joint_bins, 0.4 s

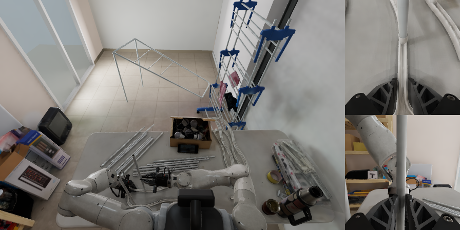R joints -26 -71 -18 -100 57 -19 -5, 265 263 219, 5 100 0, 100 -5 0, 11. L joints 156 16 -102 -89 -33 -24 -38, 267 343 13, -1 -53 -85, -100 3 0, 14. Camera -107 80 1196, 68 1 -74, 3 -100 1

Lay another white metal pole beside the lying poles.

132 129 131 122 131 132 127 0 128 128 128 128 128 128 128 0
